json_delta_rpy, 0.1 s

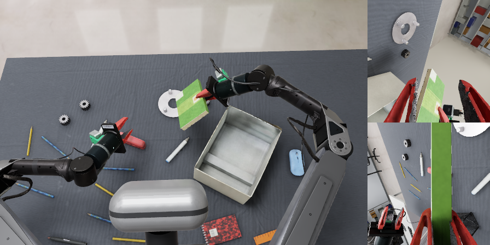R 548 -126 291, 14 72 -68, -26 -63 -73, 15. L 467 126 273, 79 -40 -46, 56 18 81, 38. Camera 27 -46 1208, 43 -2 -90, -5 -100 0

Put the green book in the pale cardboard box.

{"right": {"position": {"x": -0.7, "y": -2.0, "z": 1.6}, "rotation": {"roll": -0.3, "pitch": -0.1, "yaw": 0.1}, "grip": 0.00}, "left": {"grip": 0.44}}
